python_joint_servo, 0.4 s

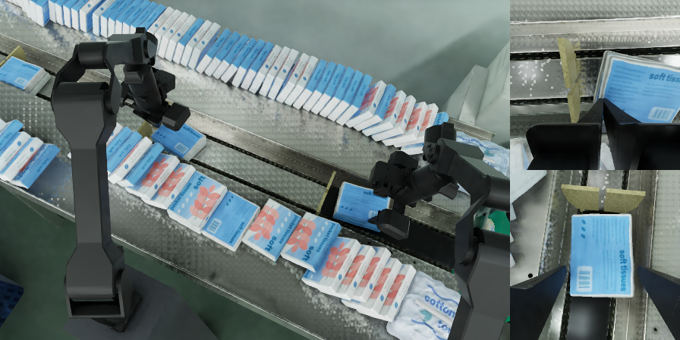R joints 10 145 99 -45 -24 -86, 431 -105 64, -7 40 -91, 99 12 -3, 86. L joints 26 145 103 -50 0 29, 404 450 62, -3 -2 -100, -4 -100 2, 0. Camera -1 -13 864, 43 21 -88, 43 -90 0
right.servo_j([0.168, 2.525, 1.736, -0.789, -0.415, -1.509])
right.gripper.move(0.086)
left.servo_j([0.455, 2.526, 1.801, -0.877, 0.006, 0.498])
left.gripper.move(0.000)

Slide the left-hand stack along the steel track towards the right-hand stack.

right.servo_j([0.168, 2.539, 1.734, -0.773, -0.415, -1.509])
left.servo_j([0.471, 2.544, 1.833, -0.893, 0.009, 0.512])
